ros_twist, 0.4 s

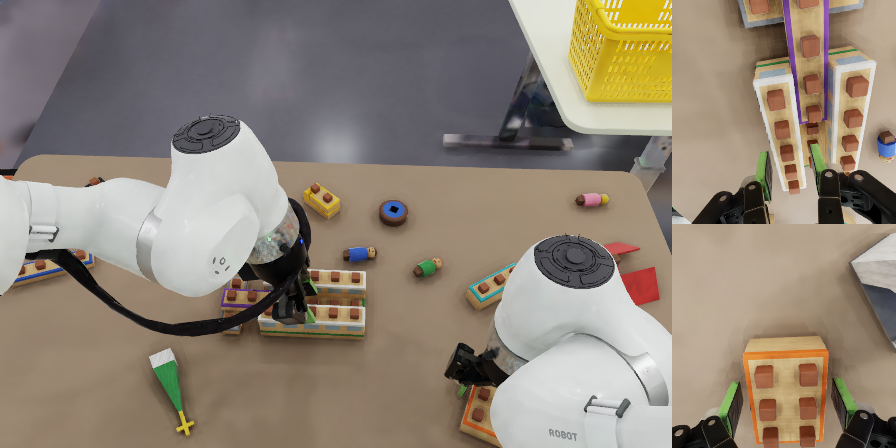R 310 -239 19, 0 -1 -100, -37 -93 1, 83. L 422 29 73, 1 -25 -97, 100 0 1, 39. Camera 12 -32 778, 62 3 -78, 4 -100 0

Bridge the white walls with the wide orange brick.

right_twist: {linear: {x: -0.002, y: 0.000, z: 0.002}, angular: {x: 0.01, y: 0.00, z: 0.00}}
right_gripper: {position: 0.084}
left_twist: {linear: {x: 0.000, y: 0.005, z: 0.027}, angular: {x: 0.00, y: 0.00, z: 0.00}}
left_gripper: {position: 0.039}
